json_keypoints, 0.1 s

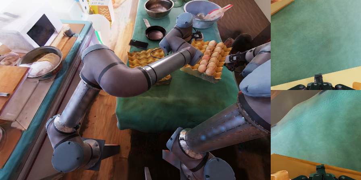R 613 -532 126, 43 6 -90, -83 42 -37, 1. L 718 -285 121, 24 -37 -90, 86 -35 37, 0. Camera 76 -4 740, 44 9 -89, 10 -99 -5
{"right": {"points": [560.7, -538.9, 233.5, 621.5, -536.2, 129.6, 604.2, -527.6, 121.8]}, "left": {"points": [689.8, -240.7, 229.0, 726.8, -288.2, 124.6, 709.6, -281.1, 117.2]}}

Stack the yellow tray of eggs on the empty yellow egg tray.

{"right": {"points": [569.6, -474.2, 264.3, 630.0, -463.2, 160.7, 612.4, -456.8, 153.1]}, "left": {"points": [660.6, -171.9, 262.2, 702.8, -215.8, 158.3, 684.6, -210.7, 150.7]}}
